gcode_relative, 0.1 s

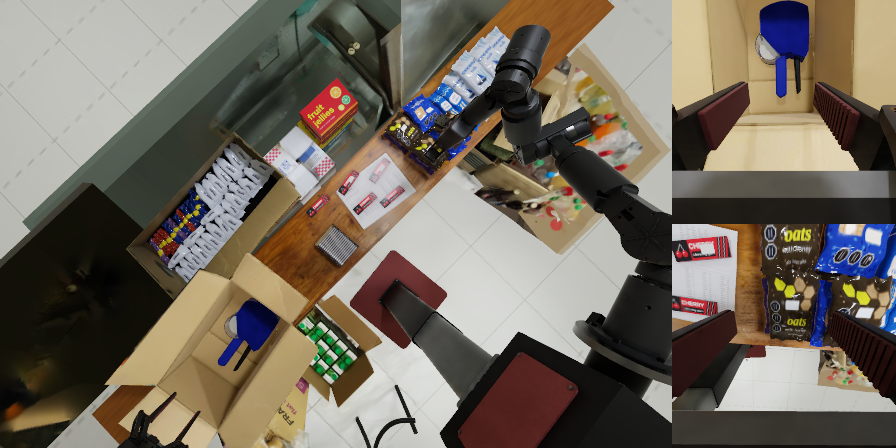R 446 -443 129, 2 -1 -100, -3 -100 1, 86. L 530 494 252, 1 -33 -94, -100 -5 0, 64. Camera 502 -50 980, 3 -4 -100, -77 -63 0

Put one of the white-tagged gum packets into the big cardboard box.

T2 G91 G1 X0.2 Y3.4 Z11.1 A-0.4 B-0.2 C0.0 S85.6
